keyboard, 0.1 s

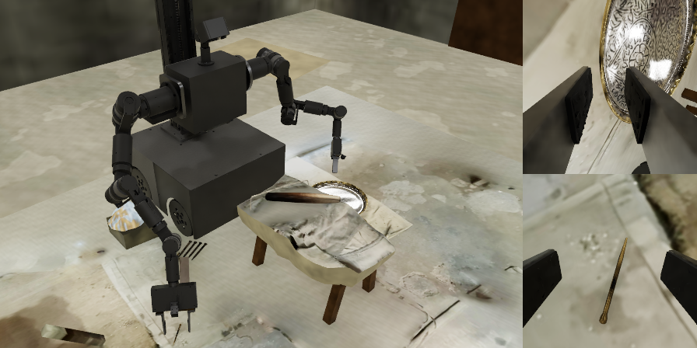R -301 1383 1043, 6 86 -50, -99 0 -13, 78. L 388 1354 2015, -6 79 -61, -8 -61 -79, 24. Camera 1425, 0 56 83, 100 0 0

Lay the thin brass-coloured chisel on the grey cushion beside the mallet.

R> d2 r1 x7
